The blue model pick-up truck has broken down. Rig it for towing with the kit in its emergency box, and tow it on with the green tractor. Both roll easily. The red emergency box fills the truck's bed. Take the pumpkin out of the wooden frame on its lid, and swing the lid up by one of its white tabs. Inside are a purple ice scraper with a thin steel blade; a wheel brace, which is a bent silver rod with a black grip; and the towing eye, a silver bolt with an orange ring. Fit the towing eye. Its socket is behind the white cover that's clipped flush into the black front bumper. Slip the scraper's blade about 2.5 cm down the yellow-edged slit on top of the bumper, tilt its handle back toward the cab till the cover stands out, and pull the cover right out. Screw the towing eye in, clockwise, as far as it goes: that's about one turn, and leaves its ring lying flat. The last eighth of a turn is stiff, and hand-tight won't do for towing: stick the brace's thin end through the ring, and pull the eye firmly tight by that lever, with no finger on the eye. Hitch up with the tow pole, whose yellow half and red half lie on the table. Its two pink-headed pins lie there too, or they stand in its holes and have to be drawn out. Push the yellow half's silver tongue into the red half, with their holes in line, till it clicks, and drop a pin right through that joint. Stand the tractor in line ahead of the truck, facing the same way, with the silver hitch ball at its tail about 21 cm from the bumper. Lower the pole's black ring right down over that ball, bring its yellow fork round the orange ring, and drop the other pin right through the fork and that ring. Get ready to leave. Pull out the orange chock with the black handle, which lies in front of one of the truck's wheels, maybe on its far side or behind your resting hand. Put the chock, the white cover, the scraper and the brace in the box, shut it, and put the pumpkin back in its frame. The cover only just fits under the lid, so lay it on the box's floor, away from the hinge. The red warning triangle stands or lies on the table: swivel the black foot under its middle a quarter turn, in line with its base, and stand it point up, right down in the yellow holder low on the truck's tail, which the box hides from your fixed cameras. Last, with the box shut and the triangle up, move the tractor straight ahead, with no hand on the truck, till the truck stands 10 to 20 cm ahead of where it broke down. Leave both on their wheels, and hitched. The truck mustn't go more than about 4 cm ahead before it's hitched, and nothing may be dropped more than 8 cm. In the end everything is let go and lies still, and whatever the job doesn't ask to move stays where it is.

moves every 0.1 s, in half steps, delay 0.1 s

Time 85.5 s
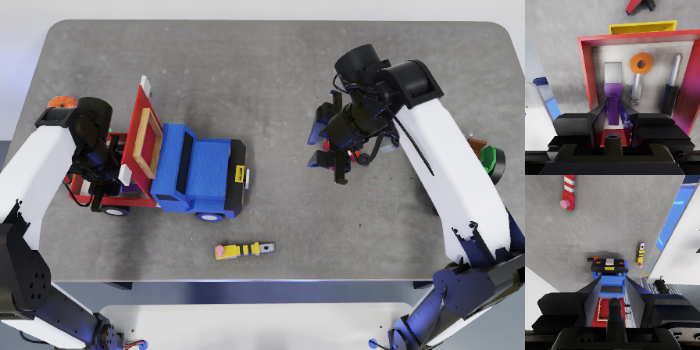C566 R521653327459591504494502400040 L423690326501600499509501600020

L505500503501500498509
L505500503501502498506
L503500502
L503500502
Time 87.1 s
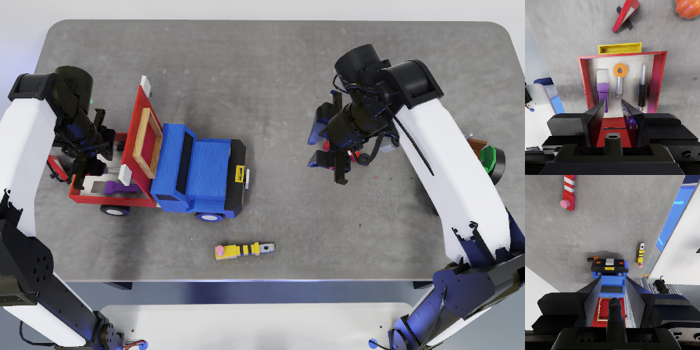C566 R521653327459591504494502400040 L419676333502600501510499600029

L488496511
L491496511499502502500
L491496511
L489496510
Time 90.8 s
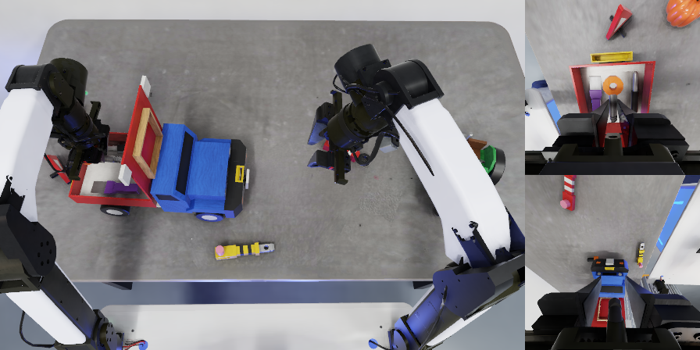C566 R521653327459591504494502400040 L416677338500600501510499600013

hold
R474476514503496514500 L504460501508510505490
R449454526506492528500 L507424500518522512490
R457466518504494524500 L508408498523528515490
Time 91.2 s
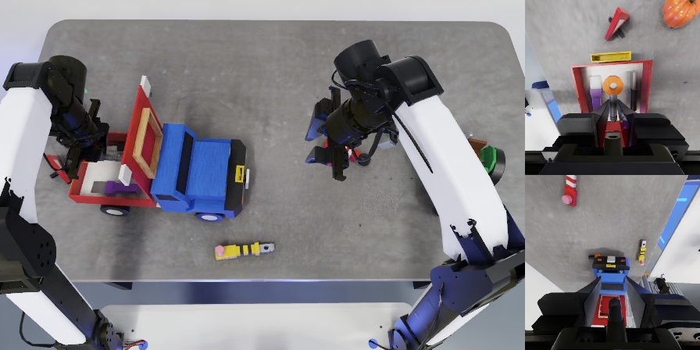C566 R518650330454589505495503400040 L416673338499600504513496599014

R481486504500496512500 L508416498521526516490
R496496499 L506436499514520512490
L508436498516518513490
L511430498519520515490
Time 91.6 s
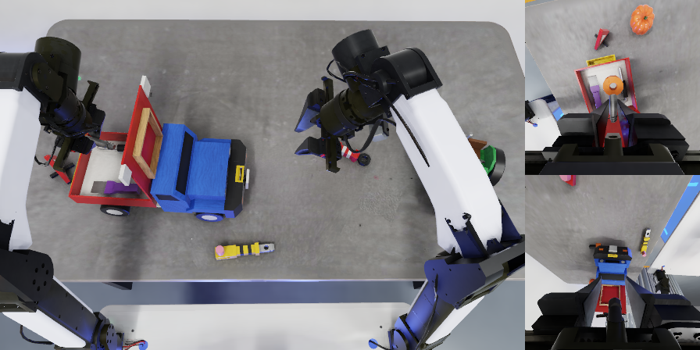C566 R514647331448585505497504400040 L419658338493598518528485595014

L511432498519518515490
L514432497522516514490
L518430498522518517490
L517438499520516513490
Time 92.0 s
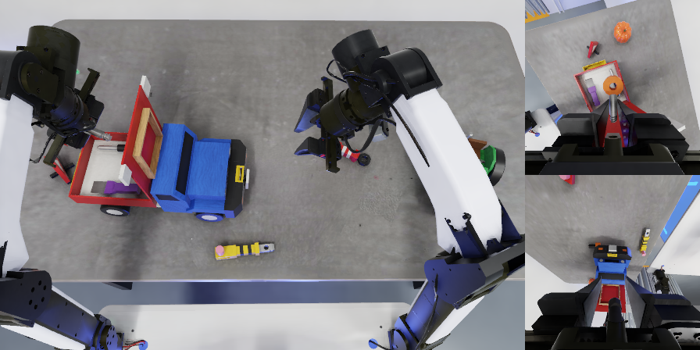C566 R514647331448585504497503400040 L422645338488594531540476588014

L523444498521514516490
L531440496524516518490
L524448499522512514490
L529452500526512515490
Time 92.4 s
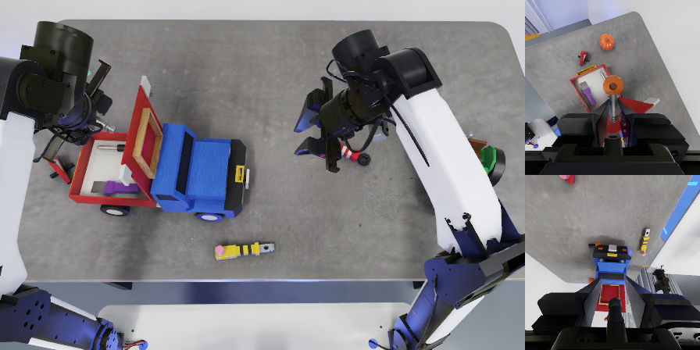C566 R514647331448585504497503400040 L428634337484588544552469580014

L542450499528516519490
L531460501523510513490
L532470502523510515490
L552474498527514520490
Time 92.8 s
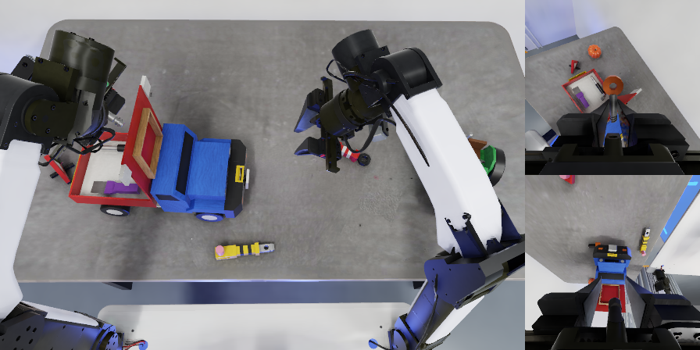C566 R514647331448585504497503400040 L435627336480579558561464570014

L569476497535516520490
L568482499536514519490
L541488503526508512490
L541494503524508511490
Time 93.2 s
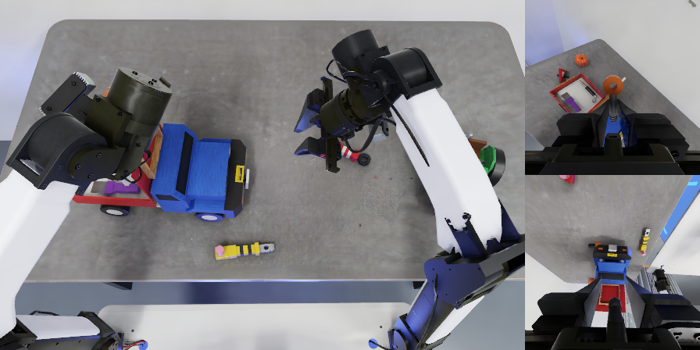C566 R514647331448585504497503400040 L448625334479566572574462556014

L554502497526512515490
L550502500524510511490
L547504502524510511490
L555510500527512513490
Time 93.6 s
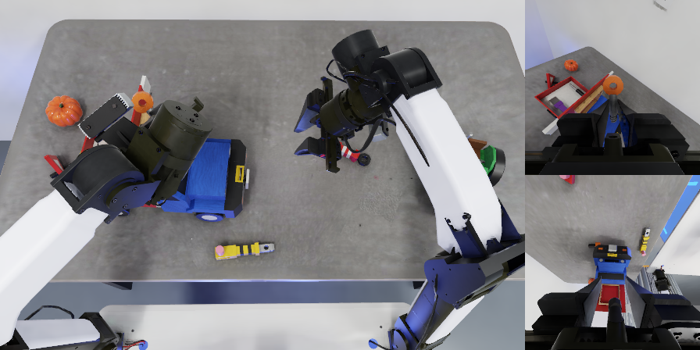C566 R514647331448585504497503400040 L458628334480555581581462545014

L555512500523512513490
L554516502524510511490
L555522500526510512490
L559526501523512513490
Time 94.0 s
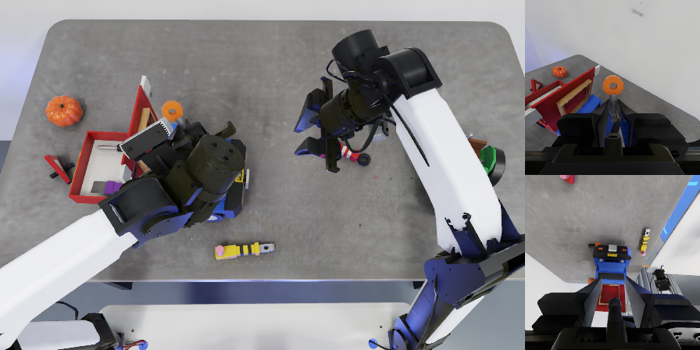C566 R514647331448585504497503400040 L469633333483542589588465533014

L558524502523512513490
L558526502525512514490
L561528502525512514490
L561528502523510513490
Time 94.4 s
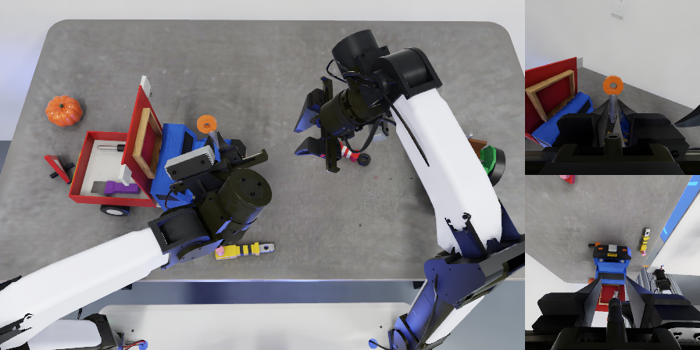C566 R514647331448585504497503400040 L481642332488528595594472520014

L560530503522510514490
L558532502522512514490
L535512501514508507490
L537510502516506508490
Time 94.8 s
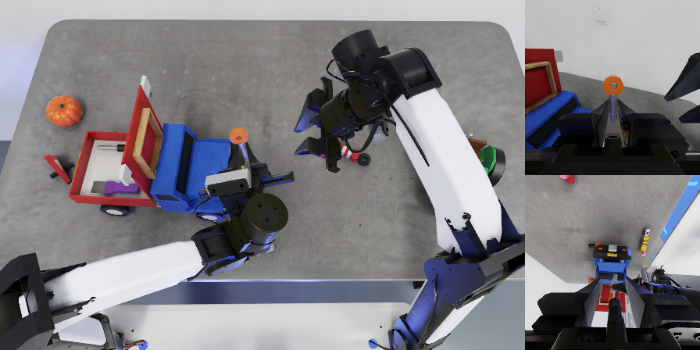C566 R514647331448585504497503400040 L492650333493516598597480510014

L547522502518508512490
L552532501516510515490
L533510500513506509490
L528506501512506508490
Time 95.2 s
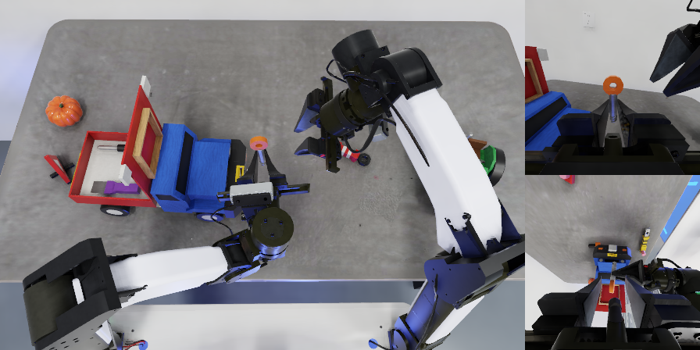C566 R514647331448585504497503400040 L500656333496507600599488505014

L529510500510506507490
L529512500509506508490
L526504500508506505490
L521502502508504503490
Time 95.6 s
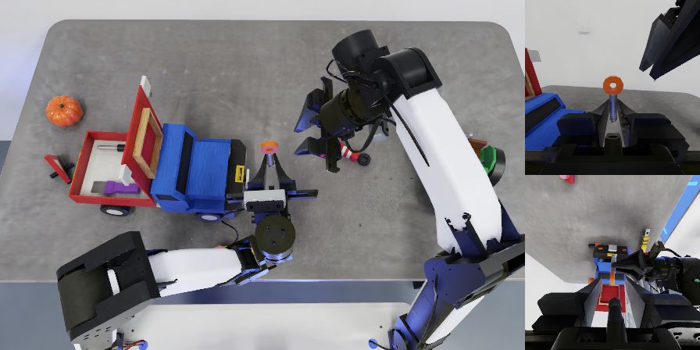C566 R514647331448585504497503400040 L505659333498502600600494502014

L519502500508504503490
L517502499507504504490
L517500499505506503490
L517500499506506502490
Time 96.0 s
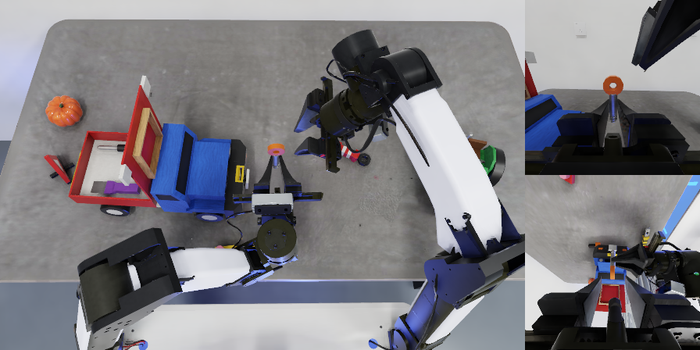C566 R514647331448585504497503400040 L507661333499499600600497501014

L516500501506506502490
L512498500
L507494500
L506494499
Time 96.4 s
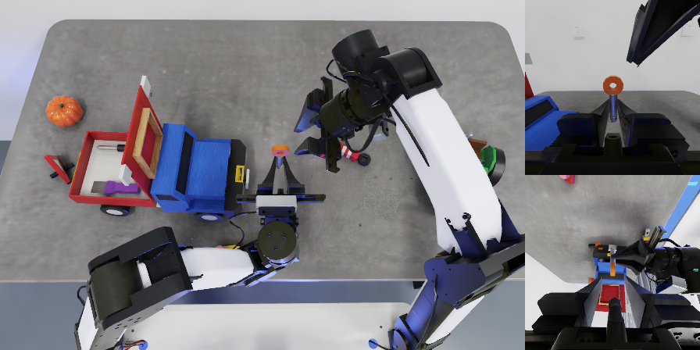C566 R514647331448585504497503400040 L509662333500497600600499500014

L506496499
L506496499
L506496499
L503496499
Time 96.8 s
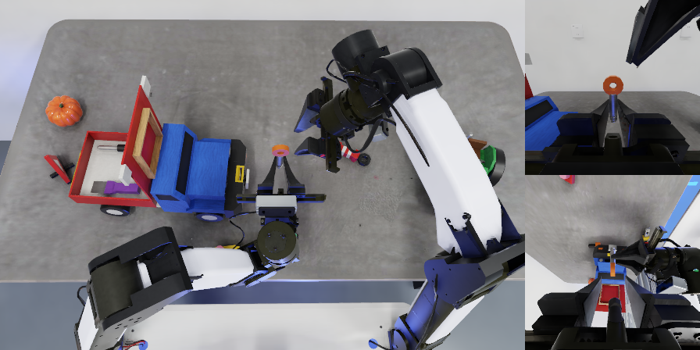C566 R514647331448585504497503400040 L509662333501497600600499499014

hold
hold
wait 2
R487518501503498499500
R476530504504496501500
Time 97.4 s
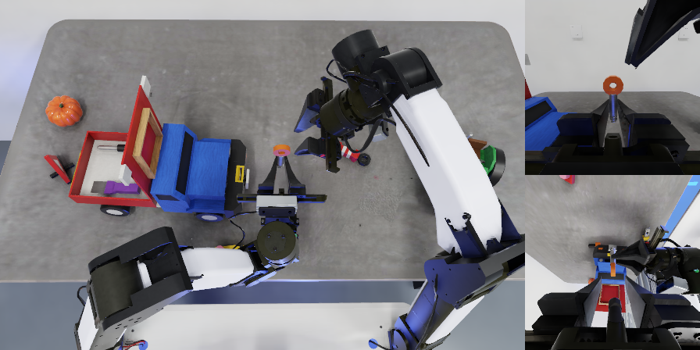C566 R514647331448585504497503400040 L510662333502496600600499498014

R478524505
R482518505
R485518505
R485518505503500499500
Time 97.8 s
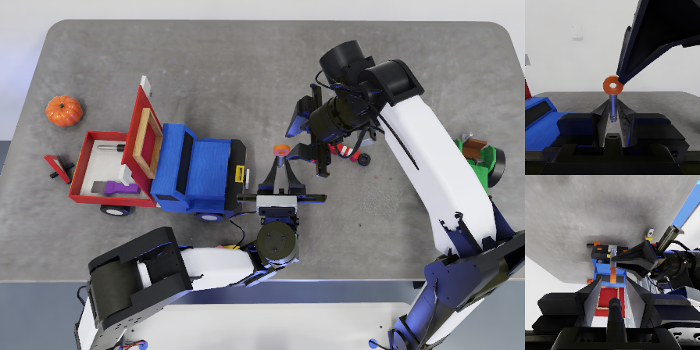C566 R510652331447585504500504400040 L510662333502496600600499498014

R491512503
R492510502
R492512502
R492512502
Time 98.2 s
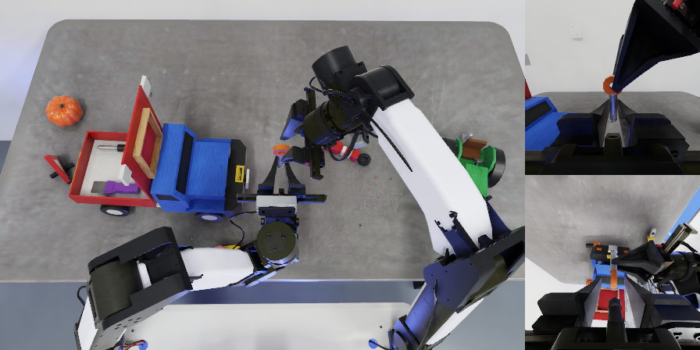C566 R508655331447585504500505400040 L510661333502496600600499498014

R492512502
R491512503
R493506503
hold
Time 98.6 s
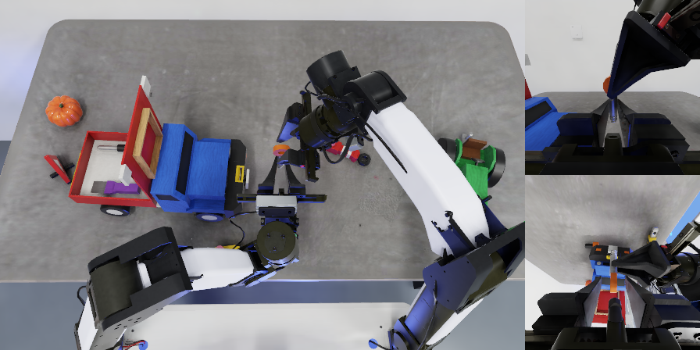C566 R506657331447585504500505400040 L510661333502496600600499498014

R502502501500500500460
R500502500500500500460
R500502500500500500476
R501502503501502498488
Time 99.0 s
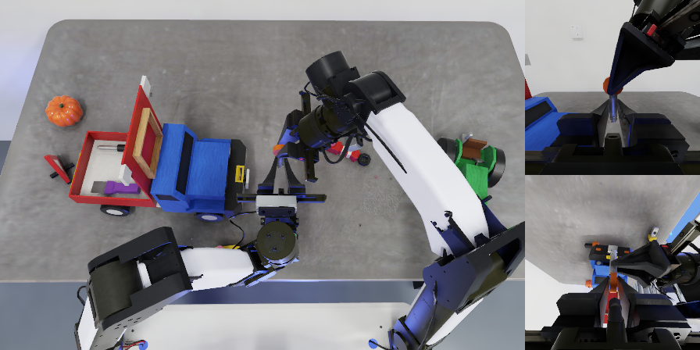C566 R506658331447585504500505400013 L510661333502496600600499498014

R501500503501500498489
R501500503501500498489
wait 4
L502500501500500500520
L502500501500500500520
L500500500500500500515
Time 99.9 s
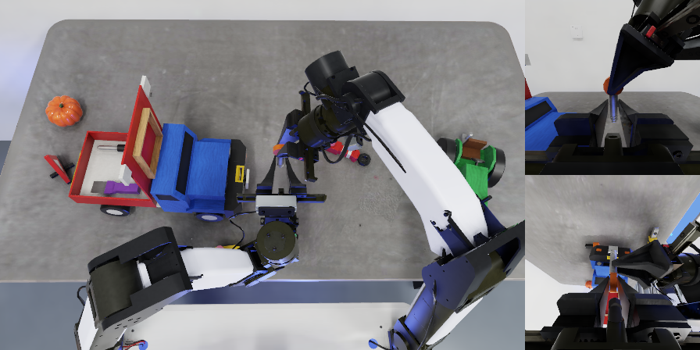C566 R506658332448585505500506400013 L510661333502496600600498498025

R498496496 L500502500
R498496496
R498498496
hold
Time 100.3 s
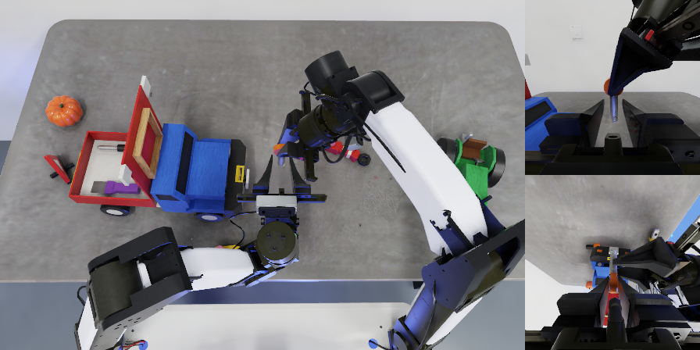C566 R506658332448585505500506400013 L510661333502496600600498498033

hold
hold
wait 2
L499502473
L500504445
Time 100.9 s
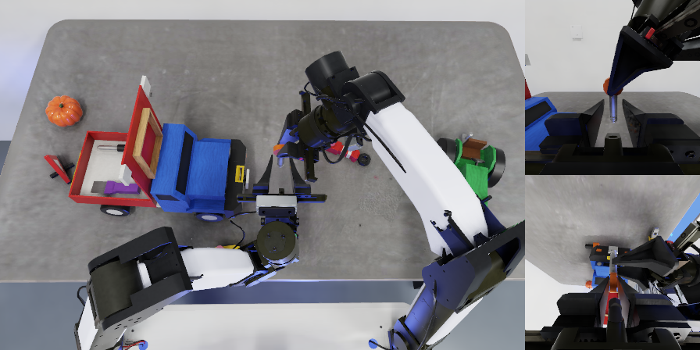C566 R506658331448585505500505400013 L510662332502496600600498498033

L497502431500498500506
L493498431498496499506
R517502497511488505490 L491498458
R533506493521476509490 L492498487
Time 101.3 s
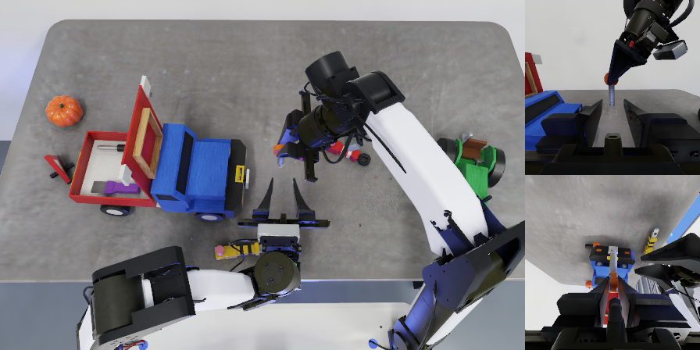C566 R507658331447585504501506400013 L511662320503496600600498497038

R541506496528470509490 L492498502
R538508496531466508490 L494498501
R532510495532466509490 L496500502
R529512495532466509490
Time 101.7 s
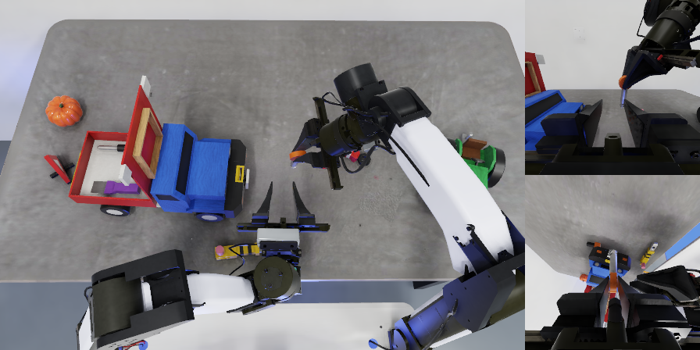C566 R515660329441581508517521404013 L510662319502497600600498498038

R524516496534466510490
R518520498535466509490
R513520499536468507490
R510522499537468505490
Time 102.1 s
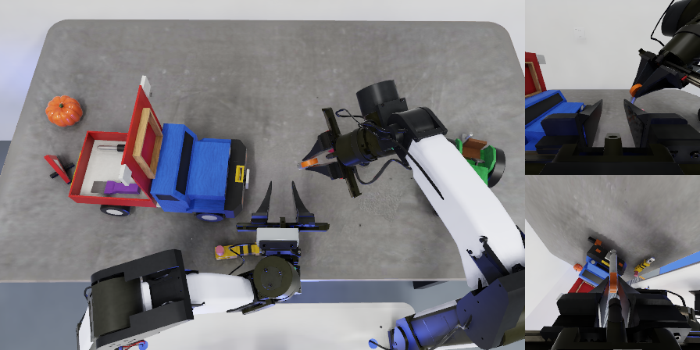C566 R520664328435575510533540414013 L510662319501497600600498499038

R503524499537470502490 L475492484490492493500
R500524500537472502490 L450484467481484485500
R499512502528480501490 L460488474483486486500
R496512502527478499490 L471500486479486484506
